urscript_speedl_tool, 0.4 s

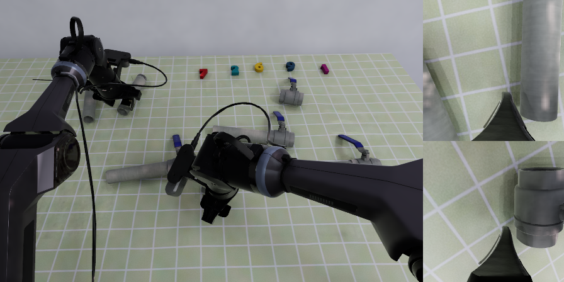R 17 506 267, 10 94 31, 41 -33 85, 54. L -259 514 543, -1 95 31, 97 7 -21, 50. Camera 551, -2 78 62, 100 2 0

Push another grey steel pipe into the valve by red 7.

speedl(in_tool([-0.001, -0.001, 0.031, 0.00, 0.01, -0.01]), a=5) # right
rq_move(121) # right
speedl(in_tool([-0.001, 0.000, 0.032, -0.01, 0.00, -0.01]), a=5) # left
rq_move(128) # left
